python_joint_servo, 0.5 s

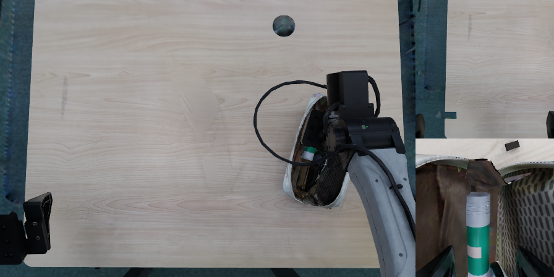R joints 3 111 81 -53 3 20, 389 -218 63, 14 -4 -99, -29 -96 0, 50. L joints 13 76 98 -85 6 10, 269 274 312, 47 0 -88, 2 -100 1, 98. Camera 300 3 860, 10 1 -100, 0 -100 -1
right.servo_j([0.056, 1.929, 1.421, -0.923, 0.049, 0.349])
right.gripper.move(0.050)
left.servo_j([0.232, 1.328, 1.716, -1.480, 0.111, 0.181])
left.gripper.move(0.098)

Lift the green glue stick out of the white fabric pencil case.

right.servo_j([0.053, 1.938, 1.373, -0.900, 0.035, 0.339])
right.gripper.move(0.051)
